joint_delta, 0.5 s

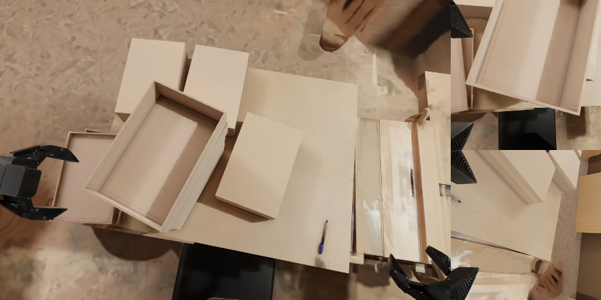R joints 34 -7 -59 -139 -3 41 74, 264 -445 298, 75 29 -59, 36 -93 0, 103. L joints 73 62 98 -129 25 17 -95, 256 412 467, 12 -35 -93, -99 -3 -11, 103. Camera 215 49 1096, 28 5 -96, 18 -98 0

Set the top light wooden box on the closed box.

L629573558472532418491500
